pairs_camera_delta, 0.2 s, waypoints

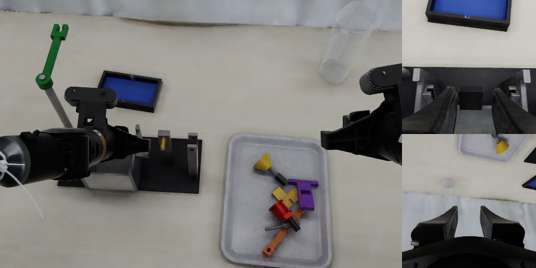R 223 -17 571, -8 -20 98, -99 10 -6, 32. L -163 7 755, 5 -8 100, 100 7 -4, 32. Camera 743, 0 -50 -86

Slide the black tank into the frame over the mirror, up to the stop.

R: position x=+0 y=+0 z=+0 rotation rx=-0.1 ry=-0.1 rz=-0.4 grip=+1 | L: position x=-2 y=+3 z=-26 rotation rx=+0.1 ry=-0.8 rz=-0.1 grip=-1
